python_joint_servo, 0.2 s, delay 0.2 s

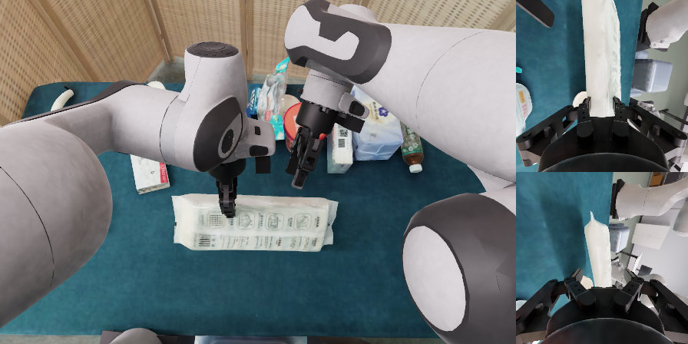R joints 7 24 5 -106 22 81 52, 398 -61 201, -78 24 -58, -62 -9 78, 85. L joints -7 -6 -16 -140 -13 115 23, 337 66 188, -37 -4 -93, -92 -12 37, 40. Camera 157 -3 832, 36 2 -93, 9 -100 1
right.servo_j([0.115, 0.423, 0.093, -1.859, 0.385, 1.416, 0.916])
right.gripper.move(0.085)
left.servo_j([-0.117, -0.098, -0.278, -2.452, -0.233, 2.008, 0.402])
left.gripper.move(0.040)

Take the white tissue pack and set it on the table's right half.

right.servo_j([0.089, 0.332, 0.102, -2.123, 0.457, 1.635, 0.726])
left.gripper.move(0.000)
